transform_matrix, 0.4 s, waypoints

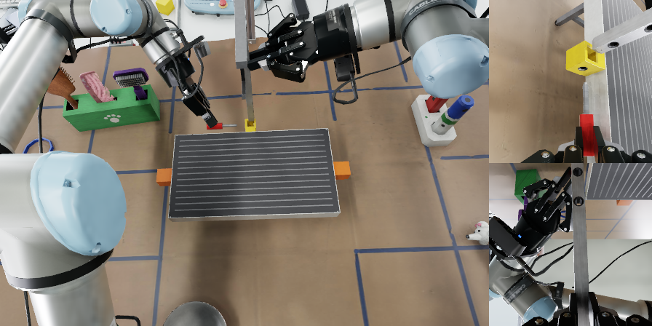R 597 -18 374, 0 94 -35, -100 0 -1, 14. L 608 91 163, -61 -49 -63, -72 0 70, 13. Camera 203 -18 813, 41 4 -91, -2 -100 -6
right matrix: 0.014 -1.000 0.001 0.597 -0.352 -0.004 0.936 -0.018 -0.936 -0.014 -0.352 0.374; gripper: 0.014
left matrix: 0.338 -0.717 -0.609 0.608 -0.874 0.001 -0.486 0.091 0.349 0.697 -0.627 0.163; gripper: 0.013

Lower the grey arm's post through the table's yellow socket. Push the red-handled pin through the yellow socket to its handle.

right matrix: -0.002 -1.000 0.004 0.594 -0.339 0.004 0.941 -0.017 -0.941 0.000 -0.339 0.376; gripper: 0.000
left matrix: 0.340 -0.713 -0.613 0.607 -0.874 0.000 -0.486 0.087 0.347 0.701 -0.624 0.159; gripper: 0.000
